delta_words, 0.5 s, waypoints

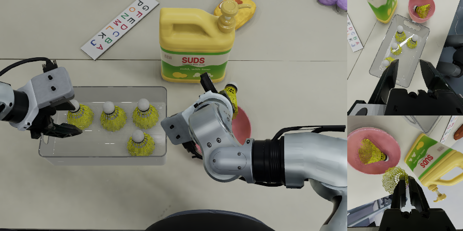R 75 596 281, 13 78 61, -48 -49 73, 5. L -178 580 232, 55 82 14, 35 -8 -93, 44. Camera 742, 0 92 38, 100 0 0

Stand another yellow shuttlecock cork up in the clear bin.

R left 4 up 24 near 63 tipaway 13 ccw 44 tipright 1 close 5 L right 81 up 12 near 4 tipnear 10 ccw 5 tipright 31 open 1
